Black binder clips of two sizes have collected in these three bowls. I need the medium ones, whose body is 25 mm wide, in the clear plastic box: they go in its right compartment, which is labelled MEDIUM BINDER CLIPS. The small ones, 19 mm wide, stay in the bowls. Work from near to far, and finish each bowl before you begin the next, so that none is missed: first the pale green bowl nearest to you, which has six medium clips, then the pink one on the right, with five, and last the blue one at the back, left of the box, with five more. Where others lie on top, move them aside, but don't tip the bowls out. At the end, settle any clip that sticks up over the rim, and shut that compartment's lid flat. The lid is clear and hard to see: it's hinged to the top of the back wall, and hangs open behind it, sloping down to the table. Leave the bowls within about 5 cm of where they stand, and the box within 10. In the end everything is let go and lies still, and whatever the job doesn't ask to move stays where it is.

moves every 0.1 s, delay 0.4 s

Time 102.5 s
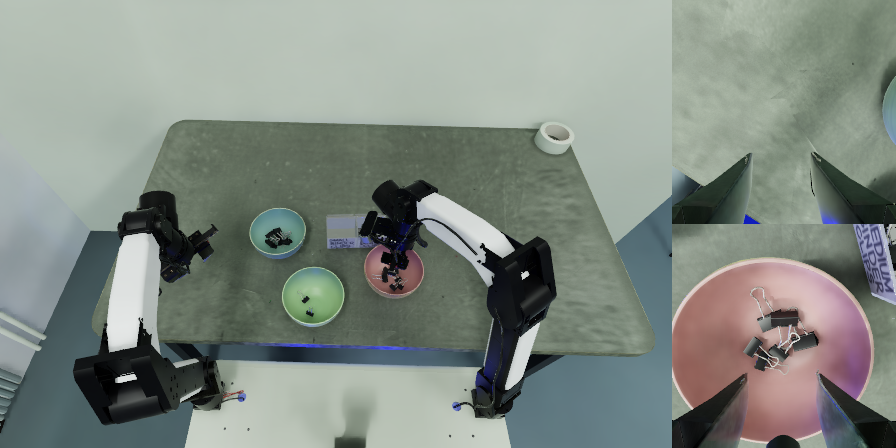C556 R537709364500600500536500593039 L423694352501597524575484564035

R487529507
R488531506
R493530504
R496529502
R497521502
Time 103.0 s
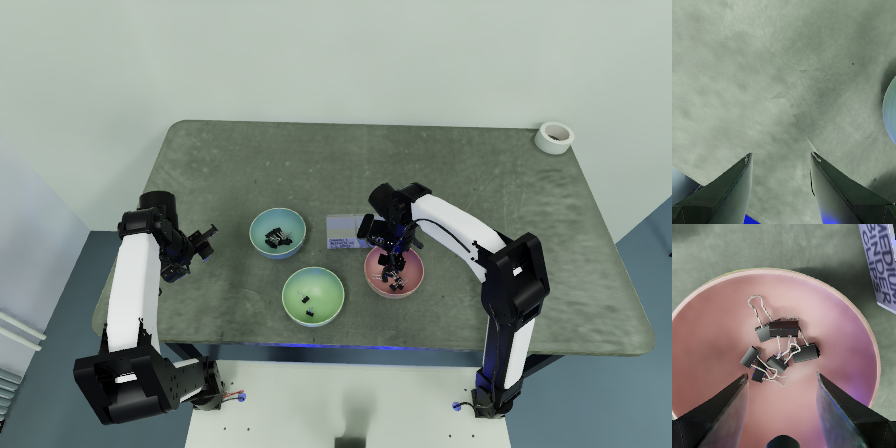C556 R535715365501600499534501594039 L423694352501597524575484564035

R497514502
R497506502
R498502501
R499500500500501500461
R499500500500501500461
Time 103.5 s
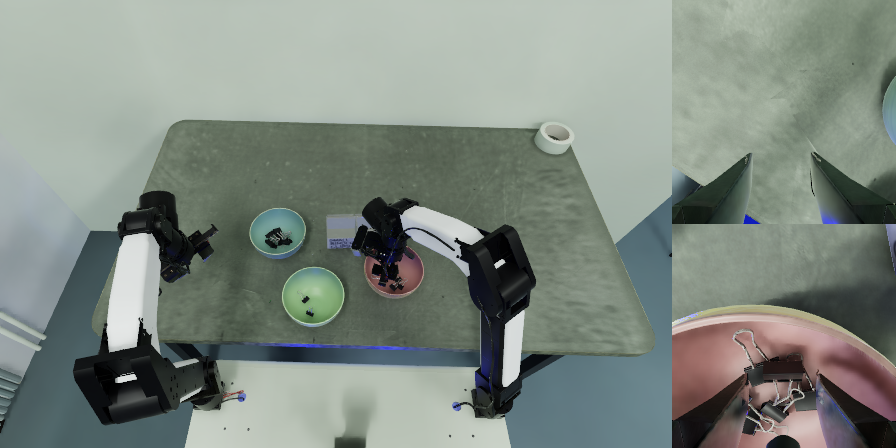C556 R534727366501600499534500594039 L423694352501597524575484564035

R499500500500501500475
R499500499500501500477
R499500499500500500477
R500500500500500500477
R501491500
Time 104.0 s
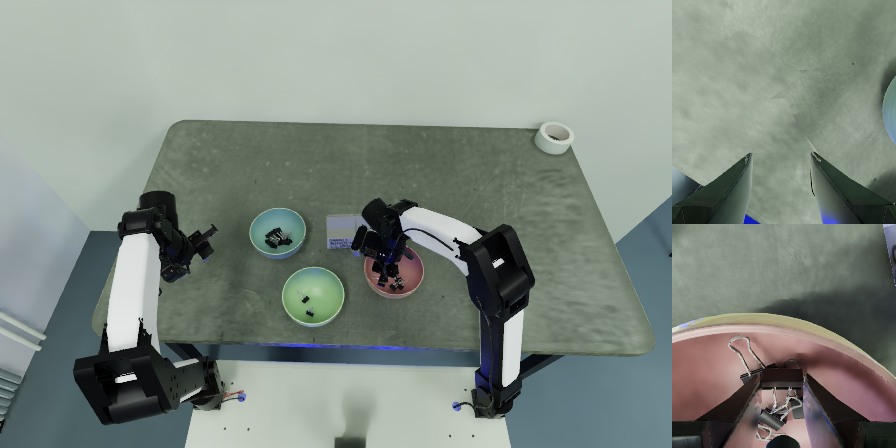C556 R534727366500600500535500594024 L423694352501597524575484564035

R501481499
R506469497
R512462493
R519458490
R522457489
